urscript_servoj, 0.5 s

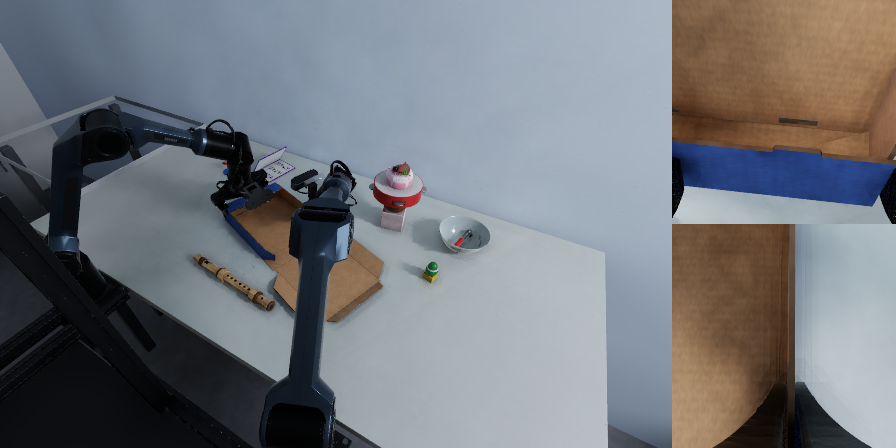R joints 24 144 -115 35 49 -67, 481 18 22, 17 54 -82, 95 -30 0, 2. L joints -28 120 -86 28 64 65, 400 199 57, 19 35 -92, -96 28 -9, 100. Camera -109 -429 657, 63 39 -67, 52 -85 0
servoj([0.4108, 2.5078, -2.0067, 0.6124, 0.8559, -1.1683]) # right
rq_move(249) # right
servoj([-0.4927, 2.1027, -1.4952, 0.4806, 1.1184, 1.1368]) # left
rq_move(0) # left

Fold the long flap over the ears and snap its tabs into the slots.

servoj([0.4054, 2.5048, -1.9917, 0.6207, 0.8480, -1.1798]) # right
rq_move(255) # right
servoj([-0.4163, 1.9827, -1.3047, 0.3490, 0.8851, 1.2730]) # left
